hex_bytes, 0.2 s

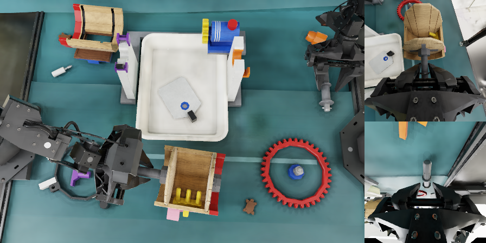R 360 746 330, -5 86 -50, 100 1 -7, 38. L -82 679 101, 66 74 -12, -18 0 -98, 22. Camera 785, -1 95 30, 100 1 0

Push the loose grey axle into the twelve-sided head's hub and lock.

80380384E800800800741800800800800800800DF5
